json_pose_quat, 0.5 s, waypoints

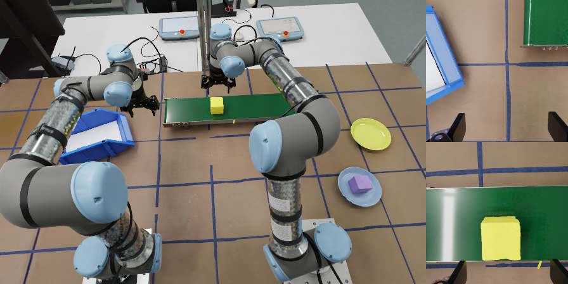R 665 -58 204, 0 1 -100, 0 -100 -1, 88. L 530 260 245, 0 0 -100, 1 -100 0, 87. Camera -124 -11 1096, 51 -1 -86, -5 -100 -2
{"right": {"position": [0.665, -0.058, 0.204], "rotation": [0.003, -1.000, 0.001, -0.002], "gripper": 0.088}, "left": {"position": [0.530, 0.260, 0.245], "rotation": [0.001, -1.000, -0.003, 0.000], "gripper": 0.087}}

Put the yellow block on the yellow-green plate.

{"right": {"position": [0.669, -0.051, 0.202], "rotation": [0.003, -1.000, 0.002, -0.001], "gripper": 0.087}, "left": {"position": [0.530, 0.260, 0.244]}}
